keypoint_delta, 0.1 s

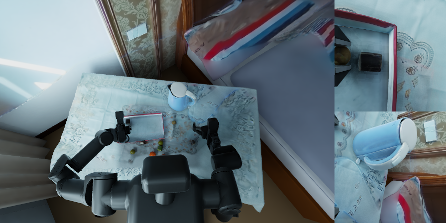R 202 999 304, -14 55 82, 99 1 17, 107. L -296 1190 309, -6 92 38, 99 0 14, 29. Camera 1219, -1 94 34, 100 1 0

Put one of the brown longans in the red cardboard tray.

L501504499511500502487500498
